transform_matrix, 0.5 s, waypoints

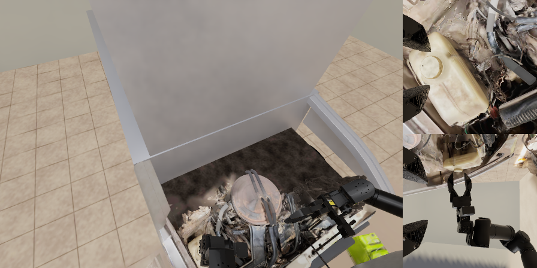R 283 -46 913, 15 99 0, 0 0 100, 60. L 351 312 779, 12 12 -99, -87 50 -4, 53. Camera 243 372 1758, 56 -27 -78, -44 -90 0
right matrix: -0.988 0.002 0.154 0.283 0.154 0.003 0.988 -0.046 0.001 1.000 -0.003 0.913; gripper: 0.060
left matrix: -0.486 -0.866 0.118 0.351 -0.858 0.498 0.124 0.312 -0.166 -0.041 -0.985 0.779; gripper: 0.053

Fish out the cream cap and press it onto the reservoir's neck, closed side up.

right matrix: -0.988 0.000 0.154 0.283 0.154 0.001 0.988 -0.046 0.000 1.000 -0.001 0.913
left matrix: -0.493 -0.866 0.088 0.355 -0.854 0.500 0.144 0.313 -0.169 -0.004 -0.986 0.841; gripper: 0.054
